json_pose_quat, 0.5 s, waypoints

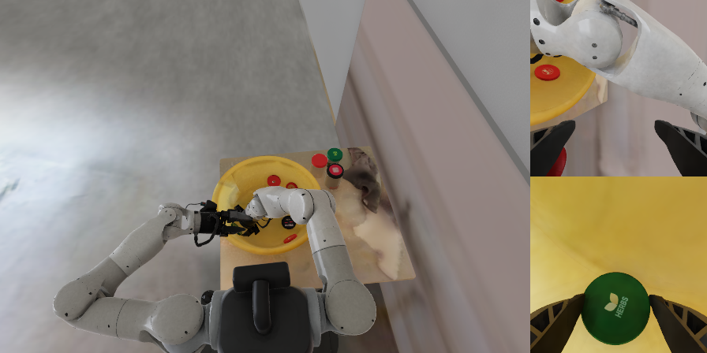R 440 95 45, 2 49 -87, -76 -56 -33, 66. L 325 45 321, 3 -94 -34, 1 -34 94, 81. Camera -124 -9 1301, 55 -3 -84, -9 -100 -3
{"right": {"position": [0.440, 0.095, 0.045], "rotation": [0.234, -0.876, 0.409, 0.098], "gripper": 0.066}, "left": {"position": [0.325, 0.045, 0.321], "rotation": [0.575, 0.818, 0.012, 0.011], "gripper": 0.081}}

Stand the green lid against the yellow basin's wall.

{"right": {"position": [0.441, 0.096, 0.044], "rotation": [0.235, -0.877, 0.408, 0.096], "gripper": 0.082}, "left": {"position": [0.324, 0.045, 0.321], "rotation": [0.575, 0.818, 0.013, 0.012], "gripper": 0.082}}
